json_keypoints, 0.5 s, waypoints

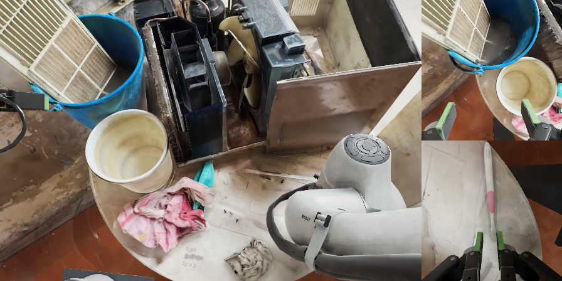R 250 -244 61, -16 -4 -99, -96 -21 16, 23. L 352 368 400, 48 1 -88, 2 -100 0, 91. Camera 100 -28 844, 41 9 -91, 10 -99 -6
{"right": {"points": [269.4, -239.8, 179.3, 270.9, -239.6, 57.4, 229.5, -248.8, 64.5]}, "left": {"points": [293.8, 366.8, 504.9, 352.9, 312.2, 400.1, 350.9, 423.0, 399.8]}}

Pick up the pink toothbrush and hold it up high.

{"right": {"points": [256.8, -241.8, 134.5, 257.6, -241.8, 12.6, 216.4, -251.7, 19.9]}}
